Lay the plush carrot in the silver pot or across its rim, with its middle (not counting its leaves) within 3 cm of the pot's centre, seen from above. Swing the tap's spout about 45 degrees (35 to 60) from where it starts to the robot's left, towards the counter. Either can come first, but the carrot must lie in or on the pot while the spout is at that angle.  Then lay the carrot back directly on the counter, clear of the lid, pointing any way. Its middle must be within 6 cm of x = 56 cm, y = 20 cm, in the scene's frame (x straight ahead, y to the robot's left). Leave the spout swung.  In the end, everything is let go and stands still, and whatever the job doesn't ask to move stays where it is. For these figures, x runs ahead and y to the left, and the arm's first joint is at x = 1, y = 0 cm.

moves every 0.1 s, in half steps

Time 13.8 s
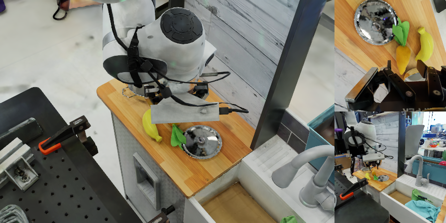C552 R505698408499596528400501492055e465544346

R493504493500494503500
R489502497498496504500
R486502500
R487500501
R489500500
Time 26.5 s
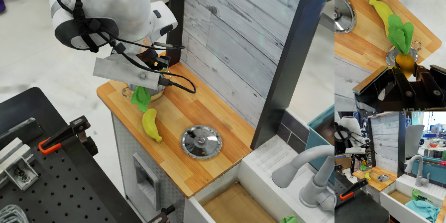C552 R486689425506596526403499526026e443538360

R496524501476498506490
R494534503464500509490
R493538510456502508490
R493540510452502507490
R498538507450502505490
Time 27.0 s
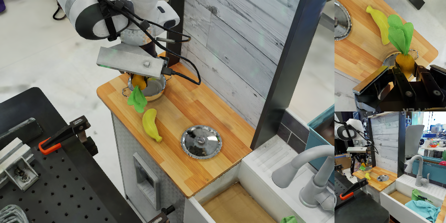C552 R483695425497600505403496523026e433543367

R508530503462504503490
R513526502475504499490
R516522499486506497490
R513518496490506495490
R507516496492504497490
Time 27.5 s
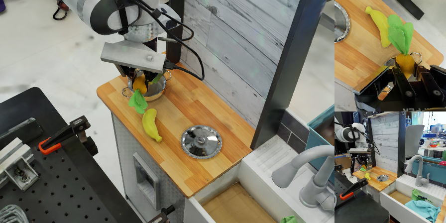C552 R483700426496600494403498523026e429551372

R504514499493504498490
R504510499493504498490
R504504499494504497490
R503498497494506497490
R503494497496506498490
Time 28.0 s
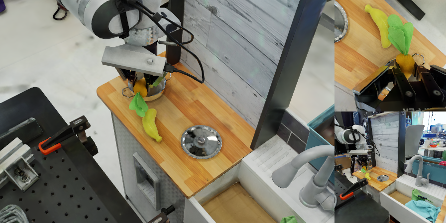C552 R484703426497600494403498523026e429553372

R501492499496506498490
R501492499496506498490
R503492497496504498490
R502494496
R500496497
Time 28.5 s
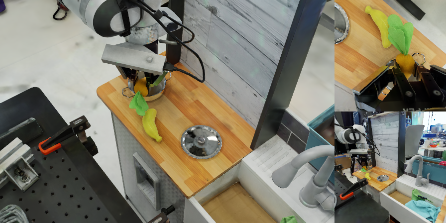C552 R484702426497600492403499525026e429553372

R497496497
hold
hold
hold
hold
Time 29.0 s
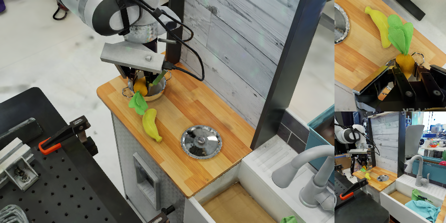C552 R484702426497600492403499525026e428553373

hold
R500500497500500500533
R500500497500500500533
R500500497500500500533
R500500497500500500524
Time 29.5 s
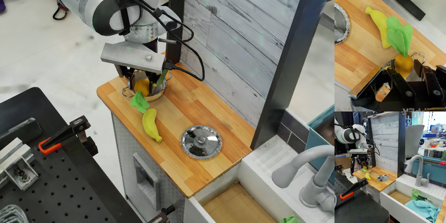C552 R484702426497600492403499525047e428553373

R499500499500500500515
R499500499500500500506
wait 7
R501468501
R503436503
R519398485
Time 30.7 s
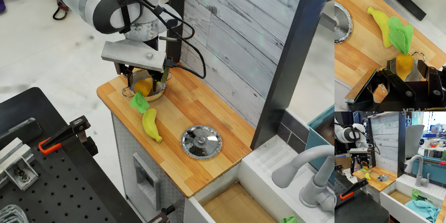C552 R485699426498600492403500525058e428551372

R530370464
R539388439503510500460
R542416419507520499460
R540450414509524497460
R543474414510524496460
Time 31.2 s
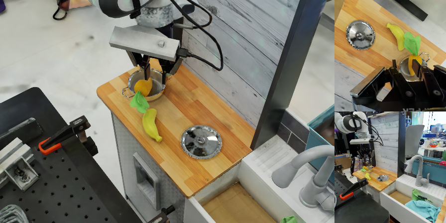C552 R494683416500600493406502533031e429538366

R547486418512524495464
R549490421512522495474
R540488441510516496483
R542486442511516498493
R546484444513514496500
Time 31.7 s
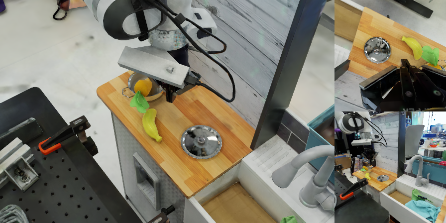C552 R503683401503600495411505546000e434534362

R553484437514516495500
R544484448513512496500
R544486445513512496500
R544484445514514495500
R549486441514516495500
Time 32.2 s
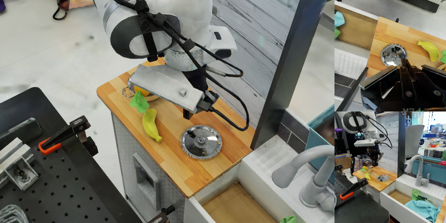C552 R512682388506600498417506555000e439531357

R540486452513512496500
R546486449512512495500
R549484447513512493500
R553484440514514492500
R544486451513512493500
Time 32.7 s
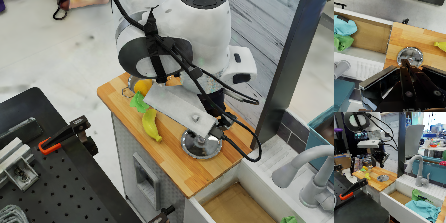C552 R521681376509600501423506563000e445529352

R546486446513514493500
R550486445513516493500
R555486438514518492500
R546486449512514492500
R546486444513518491500
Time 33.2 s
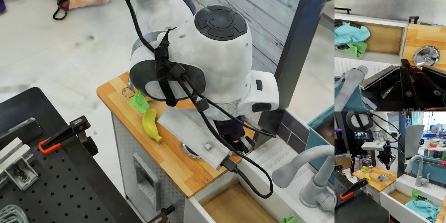C552 R530680364513599505431506572000e453529346

R547488439513520491500
R549488432515524489500
R542490442512518492500
R540490438512522489500
R542490434515528486500
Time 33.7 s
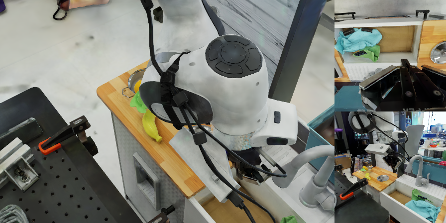C552 R537680352519598508443505582000e460528337

R538492438515528486500
R543494432516534485500
R552494427516538485500
R571492447515532486500
R586494466510522490500
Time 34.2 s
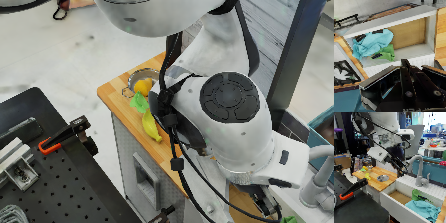C552 R542679340527596511461501592000e469528323

R590500485506514492500
R578510504503508494500
R555514512503506497500
R548518513
R543516511
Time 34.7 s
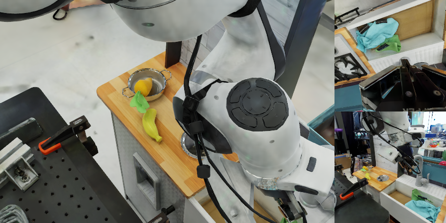C552 R553678338531594512466500594000e470531324

R545514510
R542512510
R539512510
R538512508
R537512507
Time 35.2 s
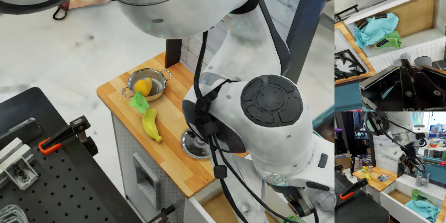C552 R558678340531594512466499594000e470533327

R535512505
R530512505
R524512502
R521512502
R517510501
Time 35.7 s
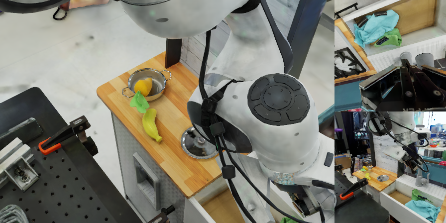C552 R560678340531594512466499594000e470534328

R517510501
R517510501
R514510500
R511508500
R506506500
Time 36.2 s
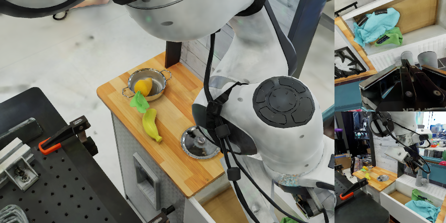C552 R562680340531594512467499594000e471536329

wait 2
R499496501
R497496500
R497496500
R497496500
R497496500
R497496500
R497496500
R497496500
R497496500
R497496500
R497496500
R497496500
R497496500
R496498498
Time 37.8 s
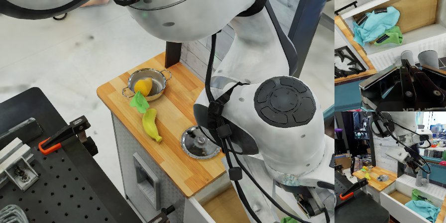C552 R562680341532594512467499594000e471536329

R496500498
R496500498
R496500498
hold
hold
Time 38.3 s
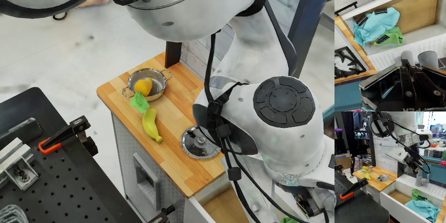C552 R562680341531594512467499594000e471536329

hold
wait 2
R493500507500508500500
R485500514499514499500
R478498520499520499500
R475498526497524497500
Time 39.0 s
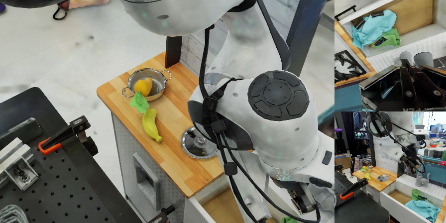C552 R560680342531594511471498596000e470536331

R478496526497526497500
R481496526497528497500
R485498525499528496500
R488500525499528496500
R491504525497528497500
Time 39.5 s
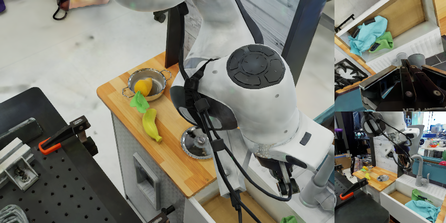C552 R556678348532594506486498599000e464535340

R496508525497528497500
R499512528497526497500
R502516531496526498500
R505518531496526498500
R509518530496524498500
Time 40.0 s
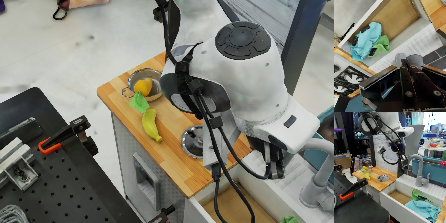C552 R553677354533595499506498600000e455537351

R513518523497516497500
R519518523497514497500
R522518521497514497500
R523518522496514498500
R522518521497510497500
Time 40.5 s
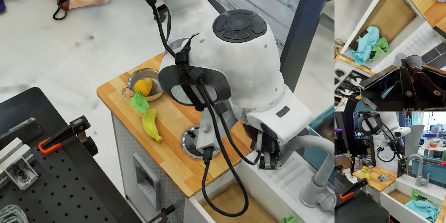C552 R552677357532595496517499598000e450540357

R522518523497508497500
R520518525497508497500
R522518523496510498500
R521518519497506497500
R521518516
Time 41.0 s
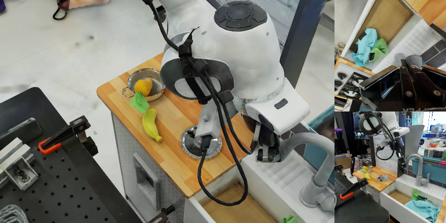C552 R553677360532595493524499597000e447543360

R518518511
R518518508
R518516508
R517516509
R515516508
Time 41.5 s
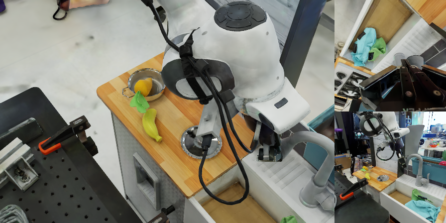C552 R554678361533594493524499597000e447544361

R511512506
R508508503
R504502502
hold
R500496500
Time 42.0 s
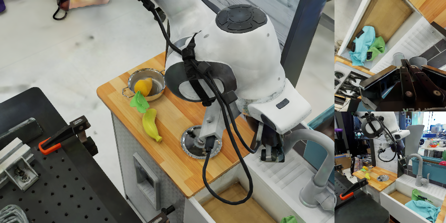C552 R555680361534594492523500597000e448547362

R497496500
R497496500
R497498500
R497498500
R496498501
R496498501
R494498503
R494498503
R494498503
R494498503
R496498501
R494500500
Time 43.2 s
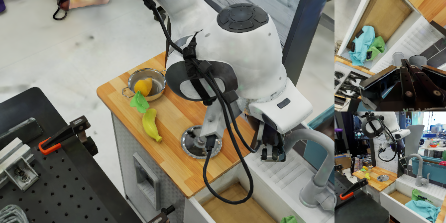C552 R556679362533594492524500597000e448547362

R496500498
R496502498
R497500497
hold
hold
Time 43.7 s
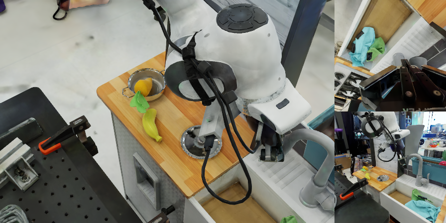C552 R555679362533594493524499597000e448546362

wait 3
R482498498497490503500
R465498497496480504500
R438494498494468508500
R421490500494462508500
R412486511494460508540
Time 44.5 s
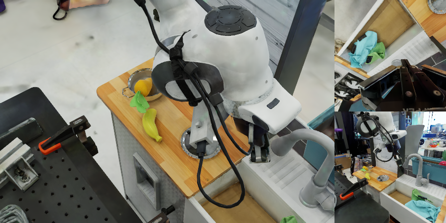C552 R547680362530595495509503600001e447542360

R406484522494460508540
R424484521496468507540
R438486522493466507540
R450490519491460508540
R449494534488456508532
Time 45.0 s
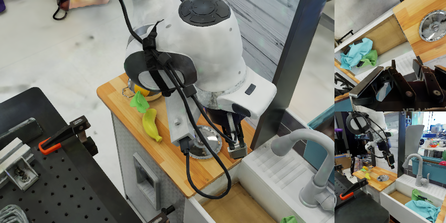C552 R534678368524597499485505599043e444534357

R443498548490454510523
R436500560490454510514
R433502566490456512505
R447502546491468508500
R449502545491468508500
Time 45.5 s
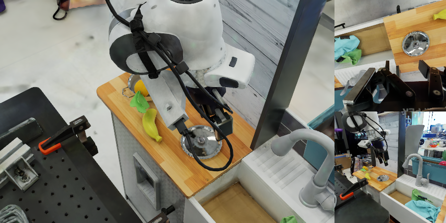C552 R523678380519598502458506591062e440531357

R447504546490466510500
R459504535491472508500
R456502544491470508500
R453504549491466508500
R463504540490472507500
